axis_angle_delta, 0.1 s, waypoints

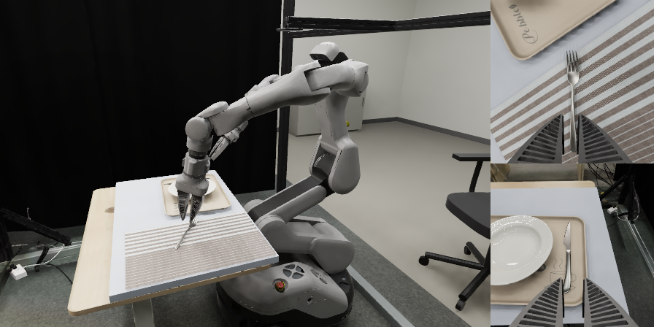R 424 -264 122, 64 -2 -77, -3 -100 0, 27. L 639 213 77, 15 -18 -97, -83 51 -23, 19. Camera 777 1157 611, -32 -88 -34, -94 34 0

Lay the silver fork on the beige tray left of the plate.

right position: 0.0 0.1 -0.1; rotation: 0.03 0.71 -0.71 0.4; gripper: 2.8
left position: 0.3 -0.6 -2.5; gripper: 2.1
